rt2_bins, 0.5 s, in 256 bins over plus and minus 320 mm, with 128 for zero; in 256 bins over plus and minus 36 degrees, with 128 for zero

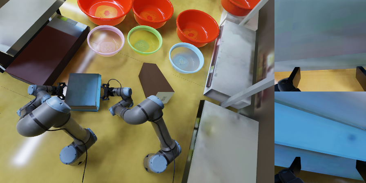R 540 223 51, 8 85 -51, 93 12 36, 88. L 511 488 48, 37 -52 -77, -92 -9 -38, 88. Camera 9 -20 1369, 41 -7 -91, 9 -99 12

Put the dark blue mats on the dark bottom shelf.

0 128 128 137 128 128 128 0 128 128 137 128 128 128 0
